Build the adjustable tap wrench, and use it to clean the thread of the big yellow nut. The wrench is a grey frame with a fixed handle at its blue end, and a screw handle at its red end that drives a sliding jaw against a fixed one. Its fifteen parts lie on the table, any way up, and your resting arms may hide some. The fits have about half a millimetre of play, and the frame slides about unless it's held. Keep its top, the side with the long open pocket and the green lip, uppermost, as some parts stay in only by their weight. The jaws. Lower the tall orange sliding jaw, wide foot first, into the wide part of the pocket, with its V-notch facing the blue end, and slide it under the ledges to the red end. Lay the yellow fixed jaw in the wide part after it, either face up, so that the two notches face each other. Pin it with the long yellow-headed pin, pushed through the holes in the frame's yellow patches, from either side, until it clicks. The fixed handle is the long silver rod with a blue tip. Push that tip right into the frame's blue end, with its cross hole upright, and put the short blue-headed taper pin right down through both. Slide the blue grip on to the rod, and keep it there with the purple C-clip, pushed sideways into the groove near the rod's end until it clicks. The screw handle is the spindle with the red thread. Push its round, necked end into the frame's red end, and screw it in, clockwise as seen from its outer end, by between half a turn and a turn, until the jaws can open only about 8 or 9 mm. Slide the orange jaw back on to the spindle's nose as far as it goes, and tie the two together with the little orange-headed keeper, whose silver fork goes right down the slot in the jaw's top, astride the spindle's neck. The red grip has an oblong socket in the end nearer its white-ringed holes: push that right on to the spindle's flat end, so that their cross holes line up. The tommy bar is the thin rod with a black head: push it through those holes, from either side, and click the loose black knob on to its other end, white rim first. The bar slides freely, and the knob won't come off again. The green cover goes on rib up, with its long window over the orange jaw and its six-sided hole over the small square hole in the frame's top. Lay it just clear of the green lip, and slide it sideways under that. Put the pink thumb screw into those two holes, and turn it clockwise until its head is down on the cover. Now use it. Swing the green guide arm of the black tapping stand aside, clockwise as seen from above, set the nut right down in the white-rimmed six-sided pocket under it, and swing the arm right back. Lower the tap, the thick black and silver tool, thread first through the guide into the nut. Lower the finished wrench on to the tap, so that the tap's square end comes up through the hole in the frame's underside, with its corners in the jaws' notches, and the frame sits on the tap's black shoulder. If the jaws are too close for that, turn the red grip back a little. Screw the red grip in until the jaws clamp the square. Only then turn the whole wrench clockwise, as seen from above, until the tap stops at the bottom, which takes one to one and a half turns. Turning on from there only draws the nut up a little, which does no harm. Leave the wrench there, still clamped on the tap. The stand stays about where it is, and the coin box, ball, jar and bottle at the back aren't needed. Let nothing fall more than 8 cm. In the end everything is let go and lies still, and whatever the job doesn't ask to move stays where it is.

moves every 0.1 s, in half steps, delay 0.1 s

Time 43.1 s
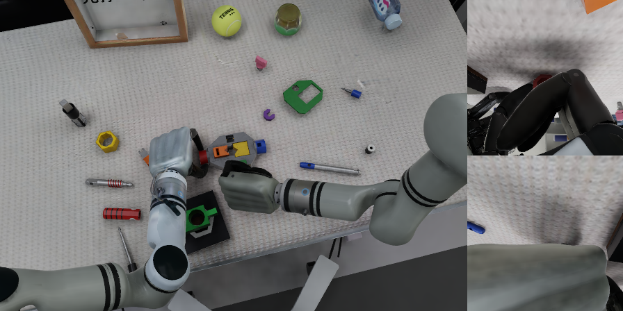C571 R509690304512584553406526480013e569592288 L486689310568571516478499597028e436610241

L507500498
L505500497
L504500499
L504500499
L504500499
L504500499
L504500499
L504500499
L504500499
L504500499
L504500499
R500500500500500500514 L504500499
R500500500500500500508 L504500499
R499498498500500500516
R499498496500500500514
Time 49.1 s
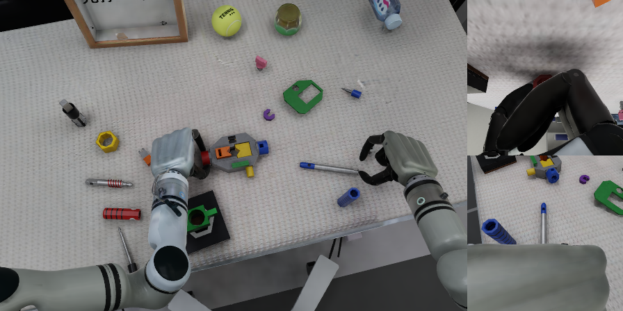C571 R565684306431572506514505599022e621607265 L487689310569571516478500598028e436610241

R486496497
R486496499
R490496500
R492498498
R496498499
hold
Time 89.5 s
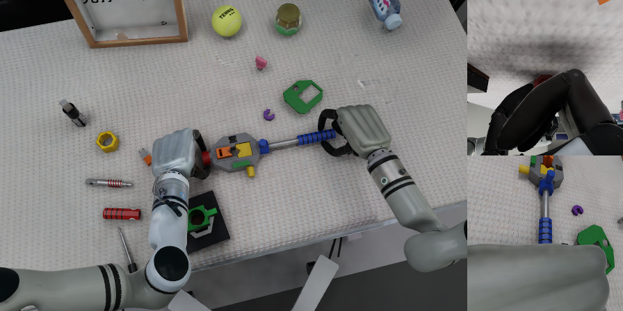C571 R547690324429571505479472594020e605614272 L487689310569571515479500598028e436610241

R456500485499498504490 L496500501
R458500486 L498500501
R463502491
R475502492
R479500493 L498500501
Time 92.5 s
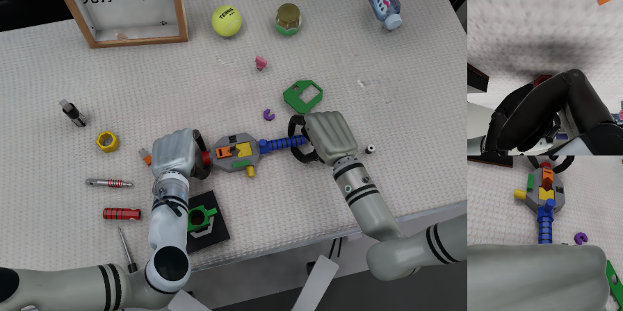C571 R532690320428569505480472594020e597619272 L487689310569571515479500598028e436610241

R502496499500500500514 L498494501500500500518
R530480503500502498508 L490472508503498503510
R554462505 L487454511505498503505
R552462517502496484500 L481438518506496501500
R534468523501486471500 L472434520504496501500
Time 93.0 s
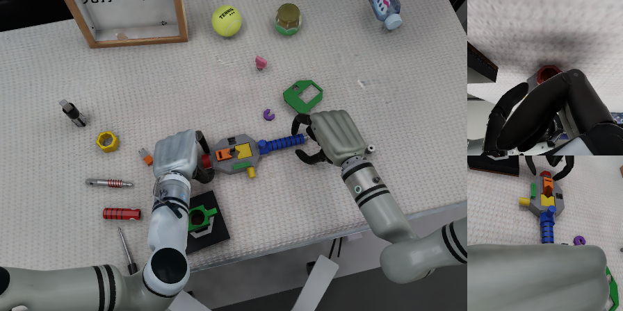C571 R534684318429570502476473593029e600614274 L489685307570570512480502598040e434608242

R504472536499482469506 L453454525505496503500
R485478546500482467506 L439476530505496503500
R465482549500482467505 L455488522503496503500
R463488549499484471500 L476488515505498503500
R476492537498492481500 L489490512
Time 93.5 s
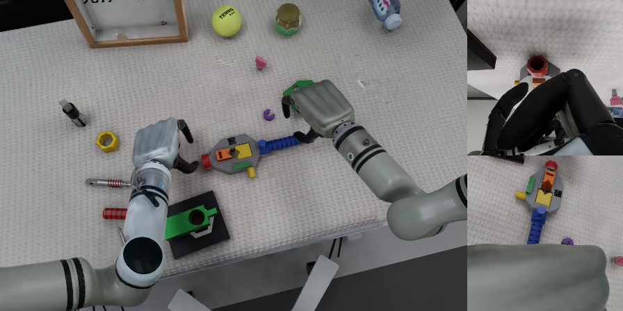C571 R529679326451587490453483587032e596597285 L482679310570571513480502598040e428601241

R485498535500494484505 L489490512
R486504534500492482505 L488490514
R486502532500492484500 L486490513
R489502526499496485500 L491492510
R499500520502500490500 L496494507
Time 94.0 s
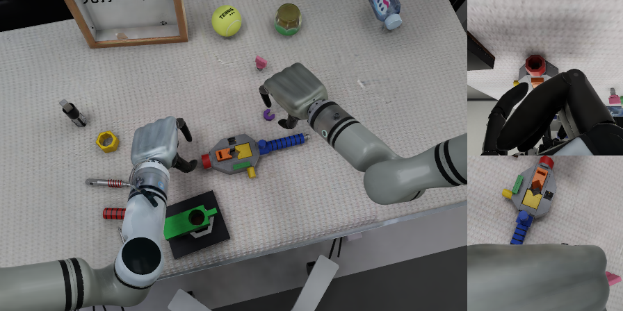C571 R522679332466593485442492581033e587589289 L481679311569571514480500598040e428601241

R502504517502498492500 L497498503
R504510516500498490500
R504510517501498488500
R503510515499496487500
R503510515498496489500
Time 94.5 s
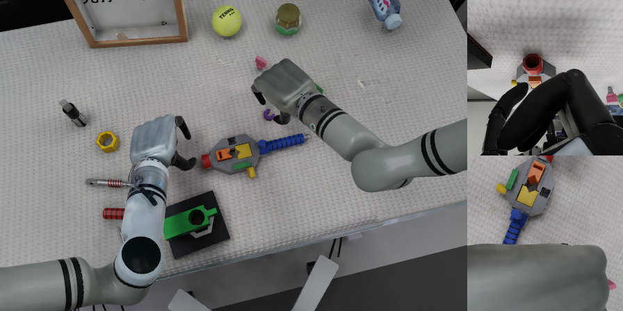C571 R520681334474595484438497578034e583587290 L480678312569571515479500598040e428601241

R503510515500496490500
R507506514502500492500
R508502508
R512498511
R512498511
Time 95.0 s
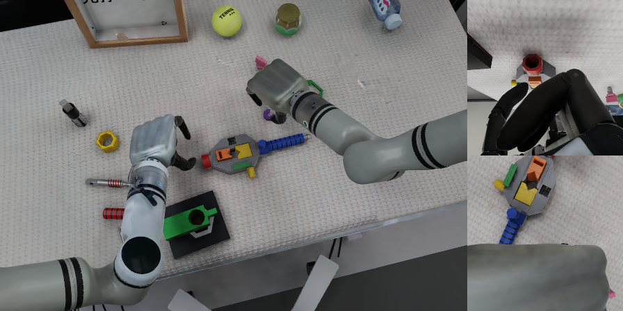C571 R519682335480596482434500575034e580586290 L480678312569571515479500598040e428601241

R512498511
R512498511
R508498508
R507498506
R503500503
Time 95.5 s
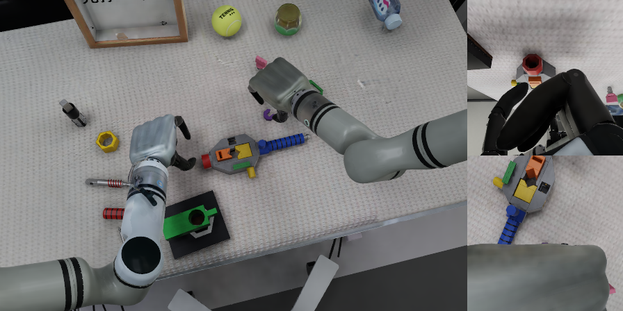C571 R520682336480597483435500576034e580586290 L480678312569571515479500598040e428601241

hold
hold
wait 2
R502520500
R502540500500502502500
R501546496
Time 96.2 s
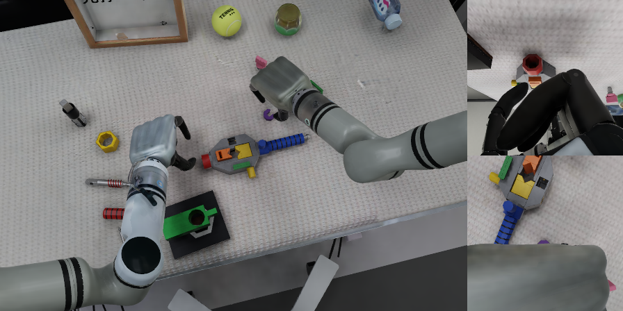C571 R520684337480597484436500577034e580588290 L480678312569571515479500598040e428601241

R497540495
R497524497500500500487
R497512495500498500487
R499504498500498500471
R500502500500500500476
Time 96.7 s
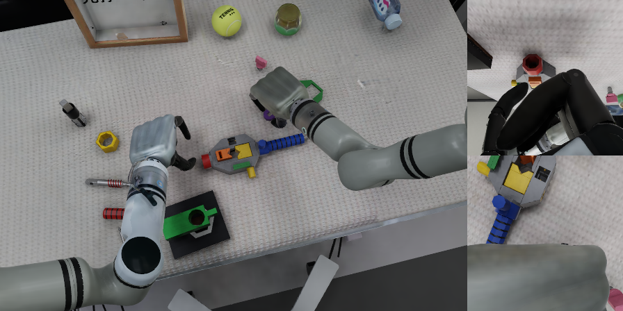C571 R520691336480597484436500577025e579595288 L480678312569571515479500598040e428601241

R499502498500500500483
R499500498500500500483
R499500498498500500483
R499490498
R500480498
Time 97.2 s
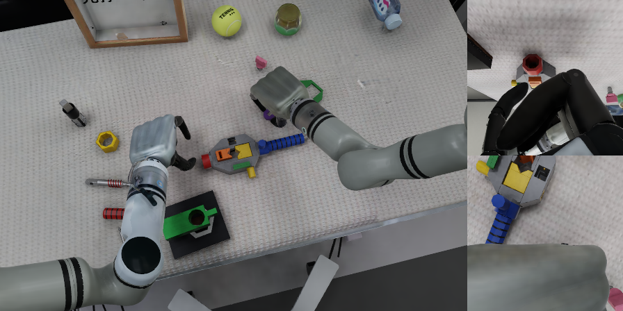C571 R520691336480596483437500577022e579594288 L480678312569571515479500598040e428601241

R499464504
R499452506
R499466506
R499488504
hold
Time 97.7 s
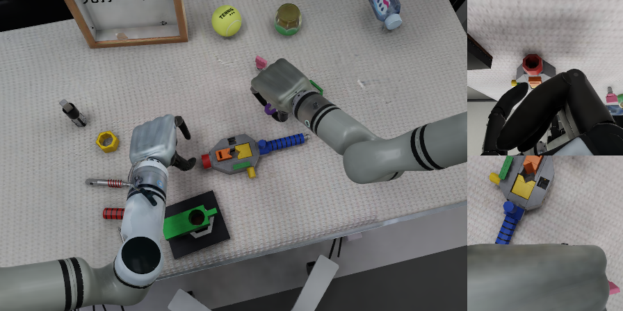C571 R520684336480596483436500577022e581587290 L480678312569571515479500598040e428601241

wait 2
R512482478502484500490
R523464458502468500490
R535468451502470499490
R536478447502476499490
R536484439500478500490
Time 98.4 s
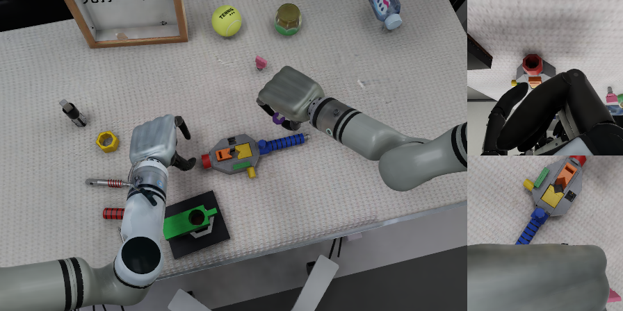C571 R525679327483597480423500564022e590582290 L480678312569571515479500598040e428601241

R525488467500488500490
R523494466500488500490
R529496449500484500490
R538500437500482498490
R523498464502488500490
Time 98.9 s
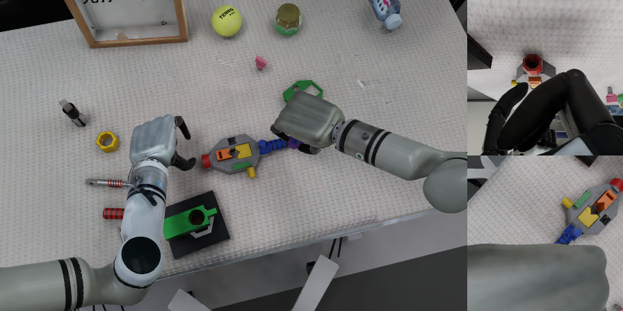C571 R532677313486596477415500552022e600579287 L480678312569571515479500598040e428601241

R521506466502486500490
R525512459502482500490
R527518455500484498490
R522512468502486499490
R513506482500492500490
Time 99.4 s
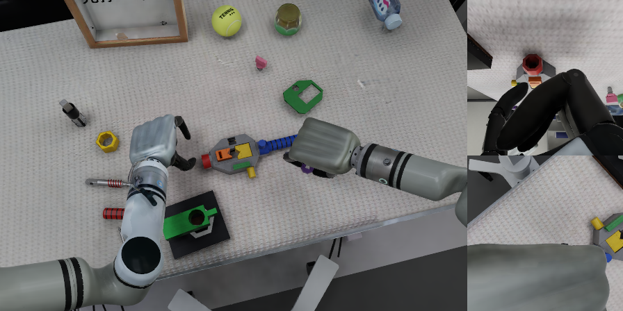C571 R537680302490596476408500540022e606580285 L480678312569571515479500598040e428601241

R508512492500492500490
R508518494502492500490
R506520491502492499490
R504516493500492500490
R503512495500494500490
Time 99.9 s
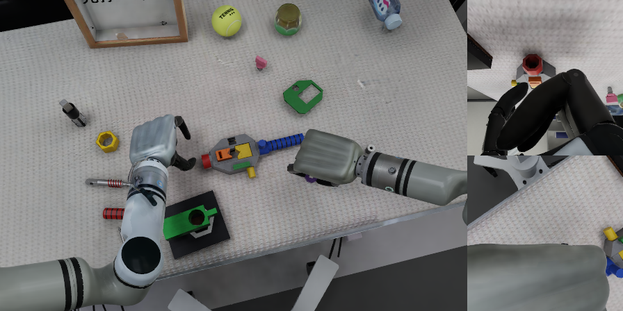C571 R539683299491597475406500533022e607583284 L480678312569571515479500598040e428601241

R503512495500494500490
R503512495500494500490
R505514497502494499490
R501508496
hold
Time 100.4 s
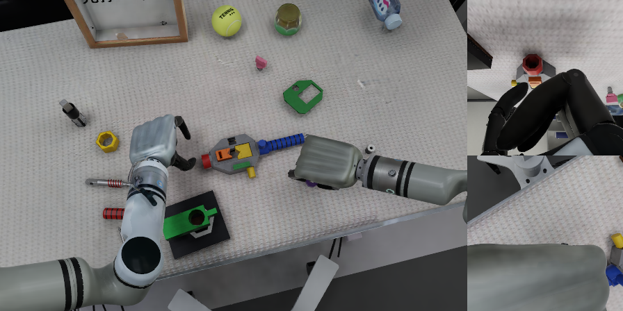C571 R540686298493597475404500528022e606585284 L480678312569571515479500598040e428601241

hold
hold
R500512500502500500490
R500526502504502501490
R500526500
R500520500
